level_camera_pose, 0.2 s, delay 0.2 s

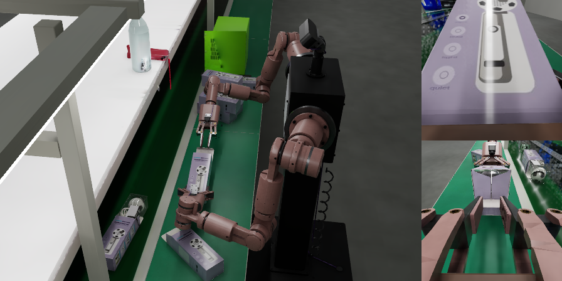R -24 1153 1656, -12 47 -88, -99 0 13, 25. L -50 1228 1461, 13 31 94, 99 0 -14, 78. Camera 1291, 0 56 83, 100 0 0
R494788664488547412401500513025 L487807615513531594599500486078

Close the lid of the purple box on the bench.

R495791668487546412401500514024 L487807615513531594599500486073
